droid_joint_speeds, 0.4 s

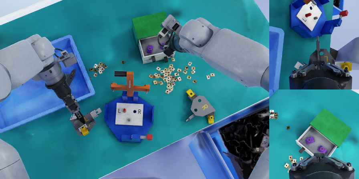R joints -134 -62 77 81 96 -36 -10, 620 -115 114, 33 21 -92, 78 -61 14, 0. L joints 130 68 -42 -78 -95 25 71, 349 176 102, -58 -38 -72, -60 -39 70, 4. Camera 115 3 1254, 29 0 -96, -2 -100 0

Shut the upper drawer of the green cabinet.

[-0.04, 0.09, -0.05, 0.38, 0.84, 0.44, 1.00, 1.00, 0.00, 0.00, 0.00, 0.00, 0.00, 0.00, 0.00, 1.00]
